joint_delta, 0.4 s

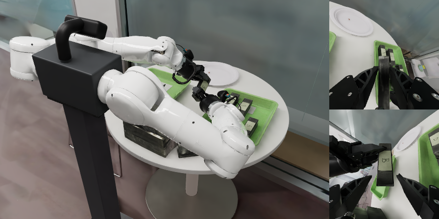R joints -75 -24 49 -95 107 14 24, 486 -173 168, 64 74 -21, 31 -49 -81, 63. L joints 17 -78 -6 -77 -130 9 46, 564 -159 191, 55 -46 -69, -13 -87 48, 22. Camera -537 -608 922, 69 41 -60, 50 -86 -1

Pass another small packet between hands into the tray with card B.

R508488498506497503489463 L500500500501500499500486
